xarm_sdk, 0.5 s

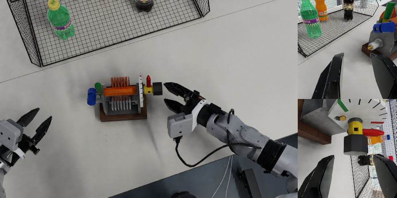R 355 -71 114, 70 63 -34, 46 -4 89, 49. L 347 231 125, 72 -66 -20, -68 -74 0, 33. Camera 87 22 917, 31 -5 -95, -17 -99 0
right.set_servo_cartesian([355.0, -71.2, 114.3, 110.8, -18.7, 125.2])
right.set_gripper_position(505)
left.set_servo_cartesian([346.9, 230.6, 125.3, 179.5, -78.5, -42.2])
left.set_gripper_position(343)

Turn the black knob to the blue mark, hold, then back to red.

right.set_servo_cartesian([330.7, -87.3, 127.6, 110.1, -19.4, 126.1])
right.set_gripper_position(507)
left.set_servo_cartesian([347.0, 230.4, 125.1, 179.5, -78.6, -42.2])
left.set_gripper_position(340)
